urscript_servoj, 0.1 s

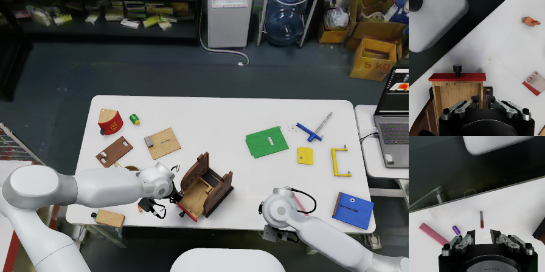R joints -22 34 -28 123 -47 18 -87, 381 -215 121, 25 -7 -97, 26 97 -1, 28. L joints -40 -53 106 -105 63 -31 22, 447 119 80, 19 -17 -97, 65 76 -1, 13. Camera 48 -13 1338, 46 3 -89, 3 -100 -2
servoj([-0.3764, 0.5916, -0.4927, 2.1462, -0.8166, 0.3093, -1.5244]) # right
rq_move(176) # right
servoj([-0.7022, -0.9188, 1.8418, -1.8241, 1.1037, -0.5377, 0.3775]) # left
rq_move(218) # left

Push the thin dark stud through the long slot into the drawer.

servoj([-0.3776, 0.5888, -0.4947, 2.1477, -0.8144, 0.3085, -1.5222]) # right
rq_move(173) # right
rq_move(219) # left
